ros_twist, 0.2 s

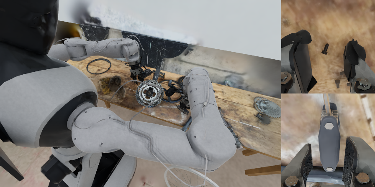R 410 -420 28, -1 -4 -100, 98 -20 -1, 31. L 456 -60 17, -9 -31 -95, -96 29 0, 28. Camera -41 -411 658, 51 34 -79, 55 -83 -1

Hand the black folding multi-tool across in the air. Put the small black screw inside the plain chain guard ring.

right_twist: {linear: {x: 0.000, y: -0.005, z: -0.008}, angular: {x: -0.01, y: -0.02, z: -0.03}}
right_gripper: {position: 0.000}
left_twist: {linear: {x: -0.001, y: -0.003, z: -0.015}, angular: {x: 0.00, y: 0.00, z: 0.00}}
left_gripper: {position: 0.028}
